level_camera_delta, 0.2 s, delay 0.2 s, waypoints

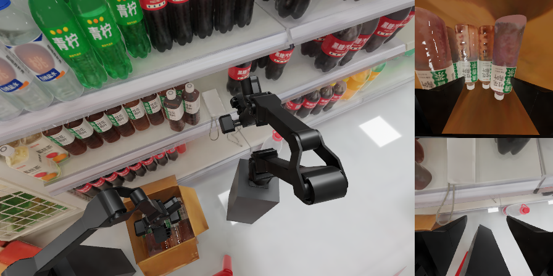R 121 651 446, -12 91 40, 95 0 30, 74. L -229 1002 133, -13 99 -2, -93 -13 -35, 86. Camera 1083, -1 86 50, 100 1 0

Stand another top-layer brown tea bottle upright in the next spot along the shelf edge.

R500500500500499500499 L491502488495499510501
